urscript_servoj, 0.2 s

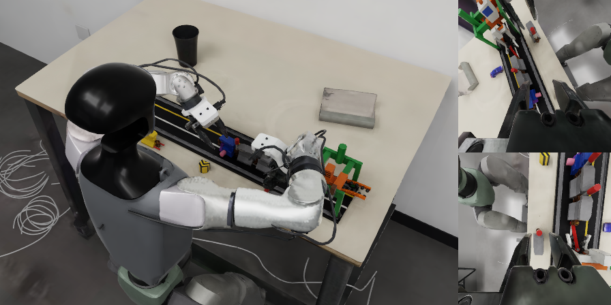R joints -67 -77 71 -5 37 17 66, 262 -155 87, -4 44 -90, 100 8 0, 27. L joints -79 55 -70 -9 -33 23 -54, 280 4 119, 6 -60 -80, -89 34 -32, 37. Camera -354 -464 923, 56 39 -73, 57 -82 0
servoj([-1.1697, -1.3424, 1.2382, -0.0870, 0.6440, 0.2893, 1.1506]) # right
rq_move(175) # right
servoj([-1.3781, 0.9557, -1.2199, -0.1652, -0.5793, 0.4071, -0.9471]) # left
rq_move(145) # left

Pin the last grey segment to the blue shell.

rq_move(178) # right
servoj([-1.3300, 0.9770, -1.1502, -0.2024, -0.7663, 0.5329, -0.8703]) # left
